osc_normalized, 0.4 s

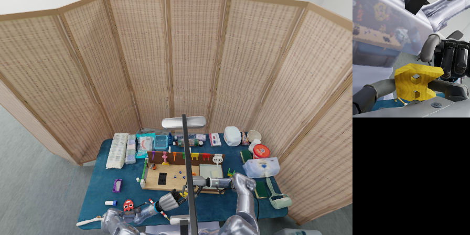R 230 -37 232, -82 53 -23, 35 77 53, 43, tips -13 95 124, -23 136 135, -28 81 85, -45 82 78, -63 85 73. L 231 -15 241, 39 -85 -37, -22 -47 85, 81, tips -1 75 139, 11 148 149, 16 84 79, 34 90 74, 51 88 66. Camera -105 22 1252, 69 -2 -73, -5 -100 -2

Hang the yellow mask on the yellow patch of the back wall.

[0.000, 0.000, 0.000, 0.000, 0.000, 0.000, 1.00, 0.000, 0.000, 0.000, 0.000, 0.000, 0.000, 0.000, 0.000, 0.000, 0.000, 0.000, 0.000, 0.000, 0.000, 0.000, 0.001, -0.008, -0.004, 0.002, -0.001, -0.006, -0.52, 0.000, 0.000, 0.000, 0.000, 0.000, 0.000, 0.000, 0.000, 0.000, 0.000, 0.000, 0.000, 0.000, 0.000, 0.000]
